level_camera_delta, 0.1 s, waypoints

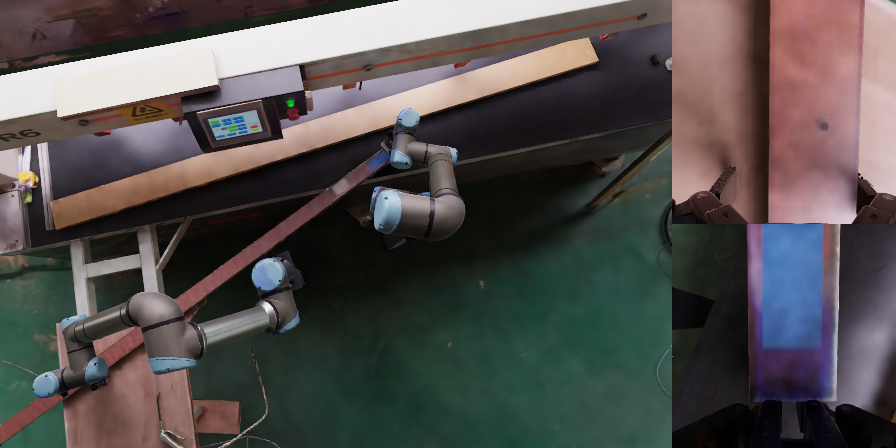R 249 1689 574, 0 100 0, -59 0 81, 14. L -894 1690 -293, 0 100 0, -60 0 80, 88. Camera 1701, 0 99 15, 100 0 0

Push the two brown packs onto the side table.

R490500497500502500499 L502500496500500500499
